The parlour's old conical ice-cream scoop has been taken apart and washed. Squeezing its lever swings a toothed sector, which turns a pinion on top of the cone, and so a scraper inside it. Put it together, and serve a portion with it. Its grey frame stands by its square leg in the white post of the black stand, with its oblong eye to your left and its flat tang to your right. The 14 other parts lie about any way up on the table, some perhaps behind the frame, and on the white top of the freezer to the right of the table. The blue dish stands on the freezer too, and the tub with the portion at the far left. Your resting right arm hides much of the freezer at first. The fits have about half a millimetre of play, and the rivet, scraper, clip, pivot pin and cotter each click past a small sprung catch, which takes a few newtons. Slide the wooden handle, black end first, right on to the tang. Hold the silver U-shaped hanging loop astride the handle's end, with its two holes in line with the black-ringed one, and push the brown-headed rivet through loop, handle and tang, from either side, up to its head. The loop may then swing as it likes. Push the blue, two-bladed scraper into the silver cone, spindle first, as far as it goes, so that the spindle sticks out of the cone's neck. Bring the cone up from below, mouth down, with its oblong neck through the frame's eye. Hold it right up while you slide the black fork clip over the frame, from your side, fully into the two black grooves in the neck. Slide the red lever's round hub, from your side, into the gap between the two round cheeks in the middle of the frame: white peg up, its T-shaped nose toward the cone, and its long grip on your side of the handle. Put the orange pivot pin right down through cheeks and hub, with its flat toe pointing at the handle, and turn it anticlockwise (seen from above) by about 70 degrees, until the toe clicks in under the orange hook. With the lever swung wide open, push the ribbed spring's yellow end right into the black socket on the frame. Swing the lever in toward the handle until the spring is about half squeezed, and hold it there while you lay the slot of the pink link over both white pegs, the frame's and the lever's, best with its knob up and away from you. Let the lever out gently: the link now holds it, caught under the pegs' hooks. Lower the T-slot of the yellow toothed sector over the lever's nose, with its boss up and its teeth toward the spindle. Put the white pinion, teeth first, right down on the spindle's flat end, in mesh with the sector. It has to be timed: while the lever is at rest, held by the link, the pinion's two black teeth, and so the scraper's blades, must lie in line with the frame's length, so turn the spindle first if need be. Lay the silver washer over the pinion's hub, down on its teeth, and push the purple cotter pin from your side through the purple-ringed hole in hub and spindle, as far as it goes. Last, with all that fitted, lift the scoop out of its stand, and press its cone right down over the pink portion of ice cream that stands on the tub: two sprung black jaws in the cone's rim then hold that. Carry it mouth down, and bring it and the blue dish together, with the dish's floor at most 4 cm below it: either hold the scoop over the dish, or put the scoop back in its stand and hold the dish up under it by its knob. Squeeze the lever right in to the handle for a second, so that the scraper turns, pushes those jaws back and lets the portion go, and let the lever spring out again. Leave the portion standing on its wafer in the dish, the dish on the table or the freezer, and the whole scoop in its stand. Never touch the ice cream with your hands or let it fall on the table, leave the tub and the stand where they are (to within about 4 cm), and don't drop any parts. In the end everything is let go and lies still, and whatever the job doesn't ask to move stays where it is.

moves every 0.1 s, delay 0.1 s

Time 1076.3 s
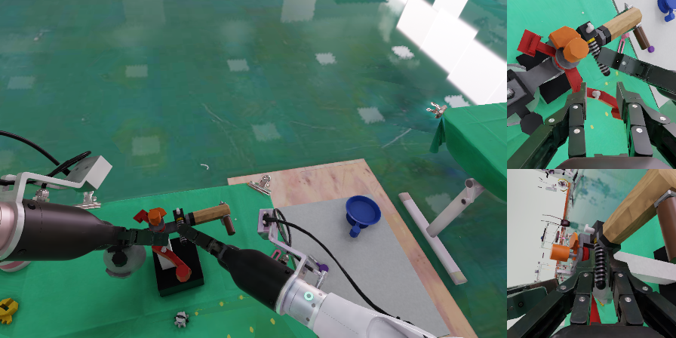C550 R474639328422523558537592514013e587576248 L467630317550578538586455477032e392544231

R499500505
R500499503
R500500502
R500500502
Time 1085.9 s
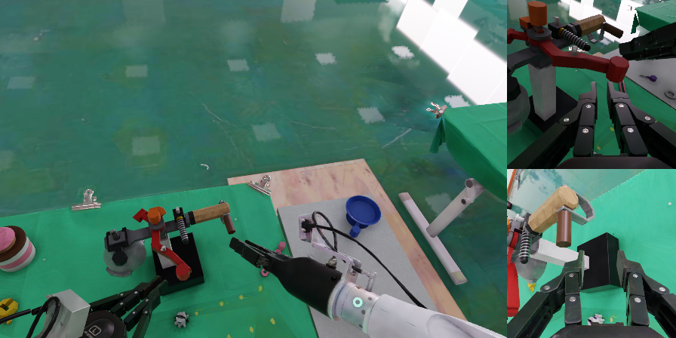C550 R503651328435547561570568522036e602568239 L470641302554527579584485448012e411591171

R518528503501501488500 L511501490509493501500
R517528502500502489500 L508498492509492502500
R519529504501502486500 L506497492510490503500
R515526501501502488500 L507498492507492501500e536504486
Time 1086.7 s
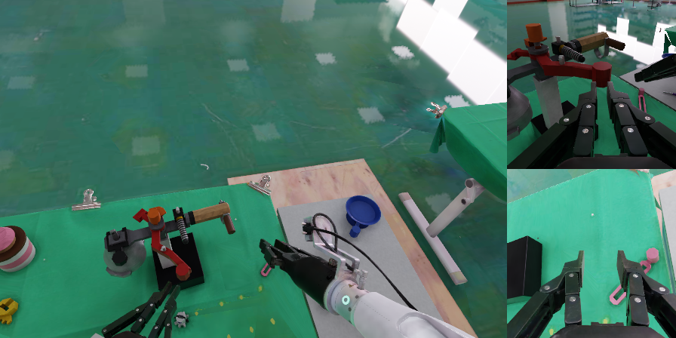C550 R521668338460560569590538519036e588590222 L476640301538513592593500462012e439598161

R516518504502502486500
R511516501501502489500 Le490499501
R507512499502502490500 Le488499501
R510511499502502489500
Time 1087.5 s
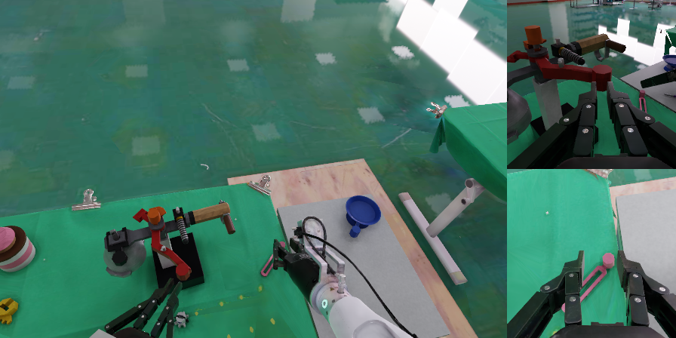C550 R531675342482564575598512513036e571599217 L476640302537512592593500462012e437598162

R502507499501500493500 Le489499502
R502507499500500494500 Le489499502
R503507500500501494500
R502504500500500495500
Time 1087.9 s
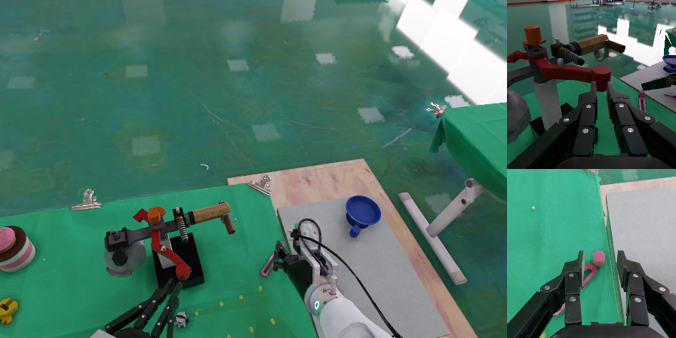C550 R534678343489564576599503511036e568600217 L476640301538513592593500462012e435598162

R498503498e501500502
R498502497e504499502
R500502497
R501502497
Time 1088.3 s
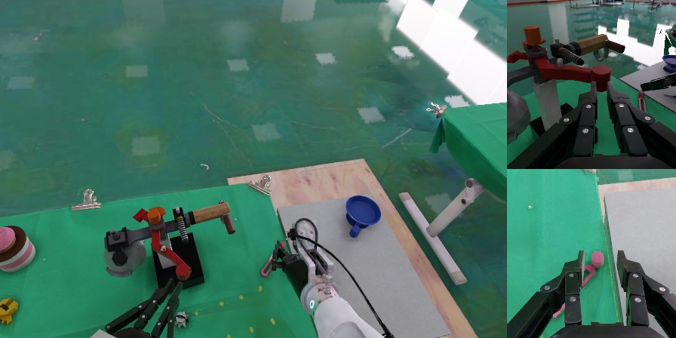C550 R533678343491564576599501511036e566600218 L476640301538512592593500462012e434598162

R500501497
R500501498
R500502498
R501502498
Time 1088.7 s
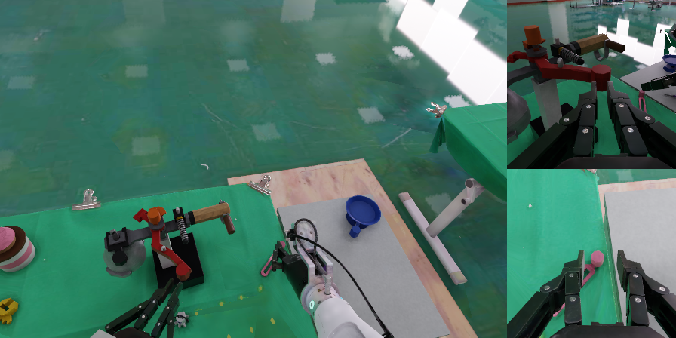C550 R533678343491564576599501511036e566600218 L476640301538513592593500462012e434597162

hold
hold
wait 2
R497507507501497500500
R495515512501494500500
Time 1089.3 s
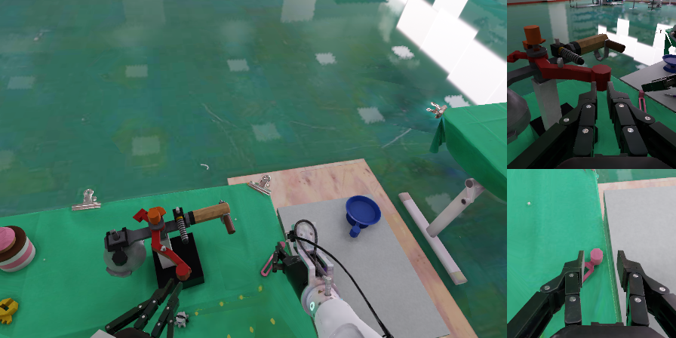C550 R534679343491565576599500512036e567600218 L476640301538513592593500462012e434597162

R496516515501496500500
R497513517
R495509512e495497514
R495505509e498497511
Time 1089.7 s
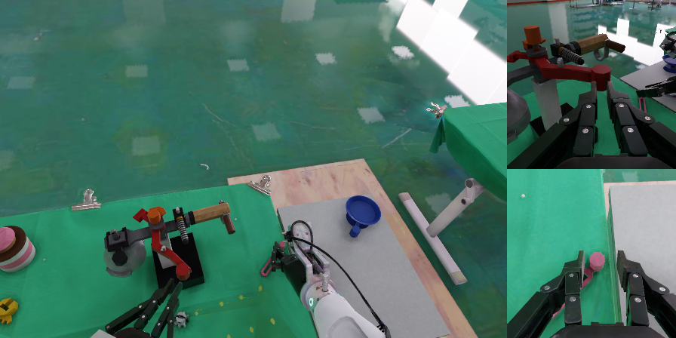C550 R533686347488564576599499517036e566599223 L476640301538513592593500462012e434597162

R498501506501499500470
R500500503500500500470
R499498502500500500480
R500499501500500500492
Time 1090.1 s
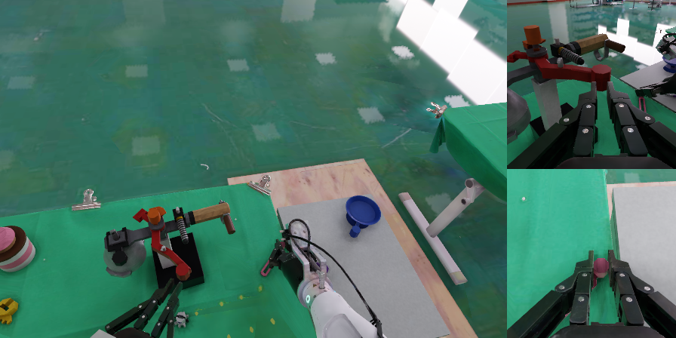C550 R532688349487564576599500517015e565598226 L476640301538513592593500462012e434597162

R500499501500500500492
R500499501500500500492
R500491501
R500484501
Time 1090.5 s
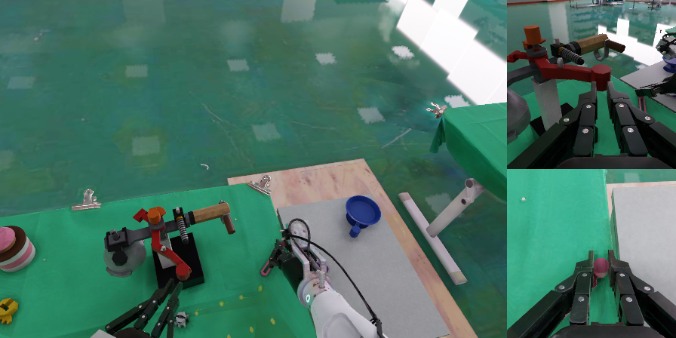C550 R532687349487564576599500517016e566598226 L476640301538513592593500462012e434597162

R501477500
R503475498
R503484498
R503497498
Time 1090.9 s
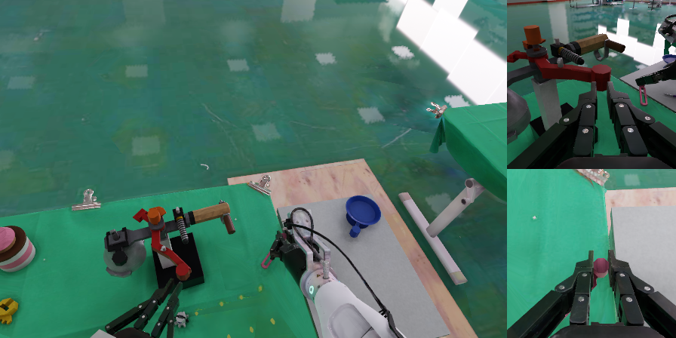C550 R531677350487564576599500517016e570596227 L476640301538513592593500462012e434597162

R501503498
R500502498
R500502498
R499501499
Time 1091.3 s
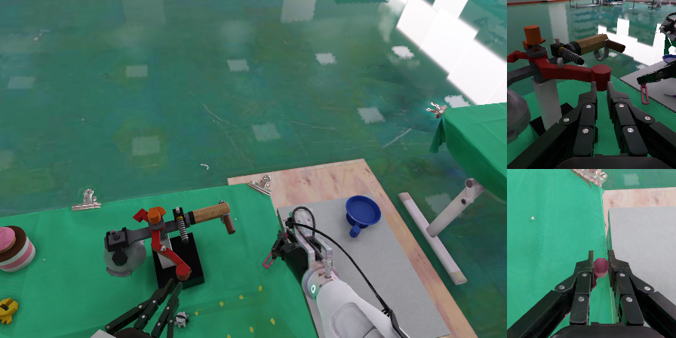C550 R532677349487564576599500517016e572595228 L476640301538513592593500462012e434598162

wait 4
R492488503499494500490 L504500505
R483476507498489501490 L507500510
R486468513499488501490 L509500512
R489468511498489499490 L511500511
R487468508497489499490 L512500512
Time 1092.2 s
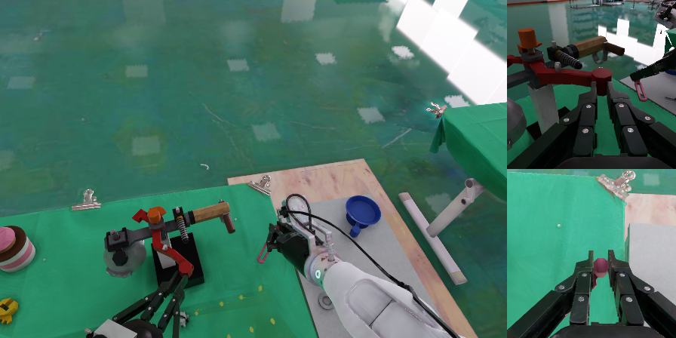C550 R525669351476566571595502531016e580588236 L478640305538512592593500462012e435598165

R484465509497489500490 L512500512e502503513
R494477507499494500490 L507500508e497501509
R493477505499494500490 L505501508
R486474499498491499490 L506502510
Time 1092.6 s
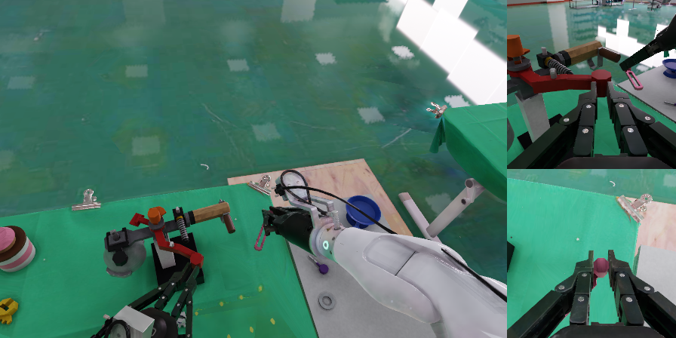C550 R519659353467569564590502544016e587577246 L483640309538512592592501462012e436599169

R483462504499490500490 L508501513
R491475504499494500490 L505501509
R491478501500494500490 L503501507
R486475497500490499490 L503501508
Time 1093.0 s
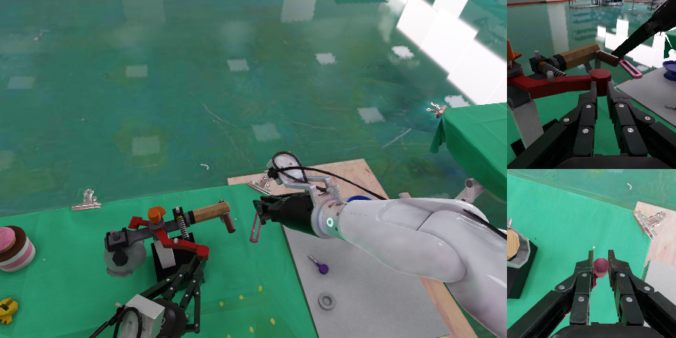C550 R513649353460570559585503553016e589569252 L485640312538512592592500462012e438600172

R481466498501489500490e506474515 L504500510e497501512
R490476501501494501490 L502500508e495500510
R488480498501493501490 L501500508
R482478495501489501490 L502500510
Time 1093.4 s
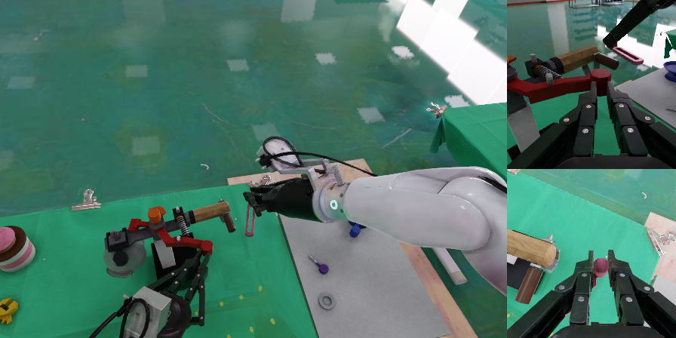C550 R507639351452570553576502565016e591561257 L487640315538513592592501462012e437600175

R477471497501489501490 L503500511
R474477497501490501490 L503499511
R466483494501488502490 L502499512
R462486492501488502490 L502499512
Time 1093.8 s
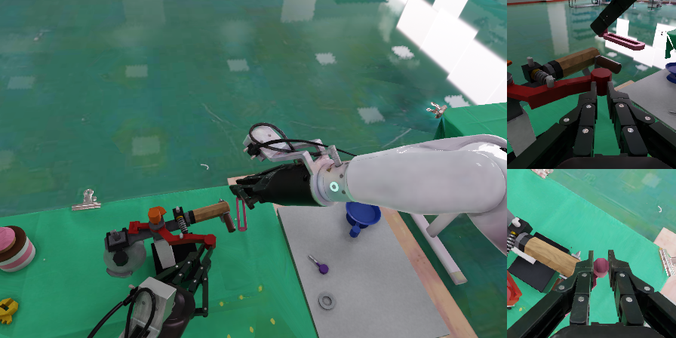C550 R498630349444569546564501577016e589557261 L488640319538513592592501462012e438601179

R461487494501490502490 L502499512
R460488496501491502490 L501499512e496500514
R460490496501491502490 L501499512e495499514
R472492497501494502490 L500499507
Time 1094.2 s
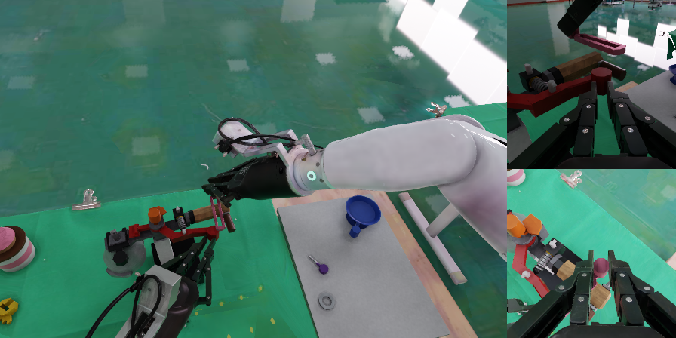C550 R484627346437568538552500585016e581556266 L489640324538513592592501462012e438601183

R474492497500495501490 L500499503
R475494499500495500490
R471492498501494501490
R476495497501495501490
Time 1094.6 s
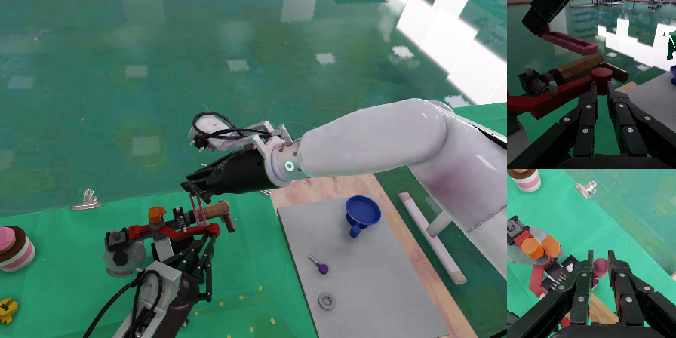C550 R475625346434567534546500589016e574555269 L489640325538513592592501462012e437601184

R481496498500497501490
R485495500500498501490
R490499500 Le494499504
R493503500 Le494499504
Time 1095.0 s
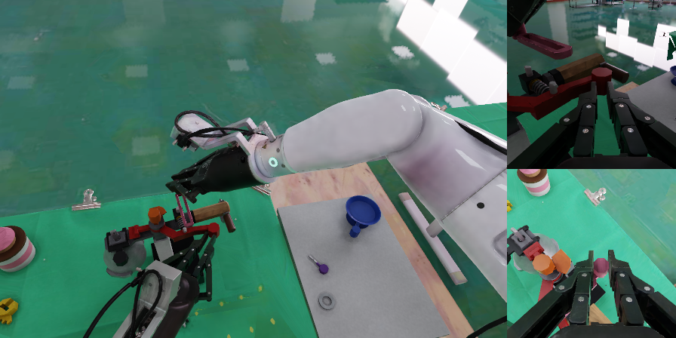C550 R468625345432567531541500591016e568554271 L489640325538513592593501462012e437601185

R495505500501499500490
R496506500
R496506500
R496506500500499501490
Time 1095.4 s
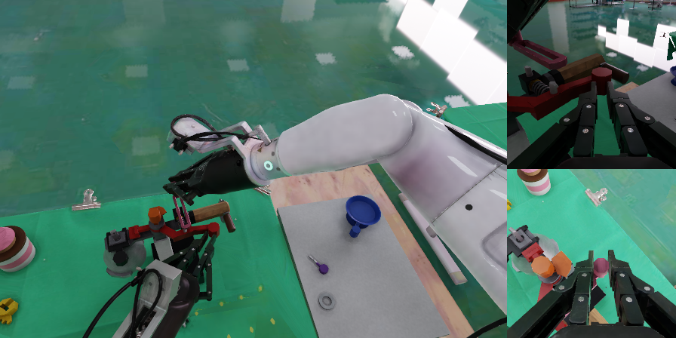C550 R466626345432567531540499592016e567555271 L489640325538513592593500462012e436600185

R497503500
R497500500
R497499499
R498499500
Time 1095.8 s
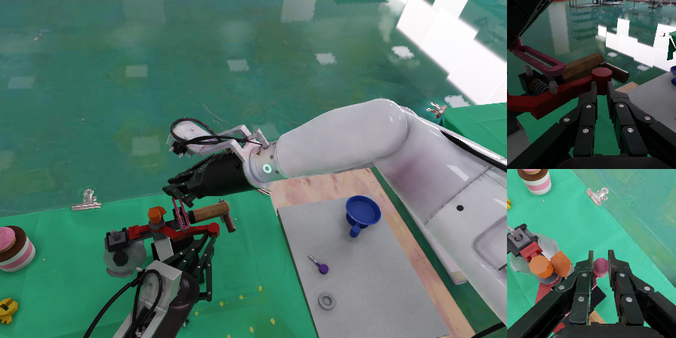C550 R466628345431566530539499592016e566556271 L489640325538513592593500462012e436600185

hold
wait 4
R500502499
R500505498502499499490
R500507497503498499490
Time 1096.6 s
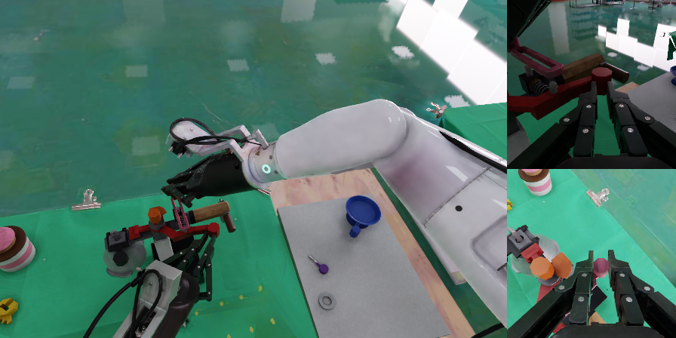C550 R465628345431566530539499592016e566556271 L489640325538513592593500462012e436600185

R502508498503498498490
R504506500
R502502501
R502501501
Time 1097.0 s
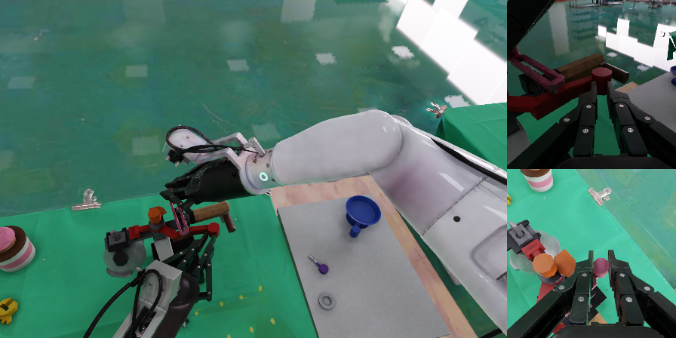C550 R464630344431566530537496593016e566558270 L489640325538513592593500462012e436600185

R502501501
R502501501
R502501501
R502501501
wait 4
R501500500501500500504
R501500500502501499500
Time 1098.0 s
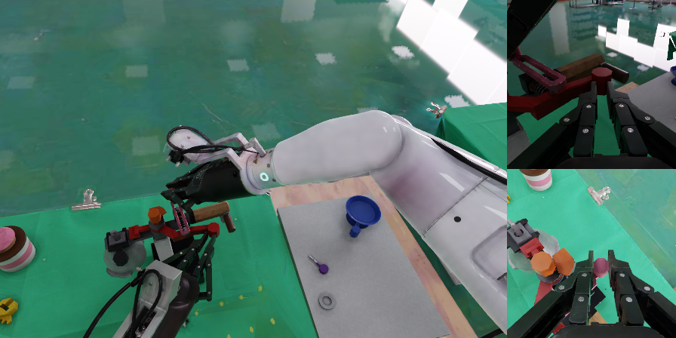C550 R465630344431566531537495593016e566558270 L489640325538513592593500462012e436600185

R501504500
R500506500
R499507499
R500509499
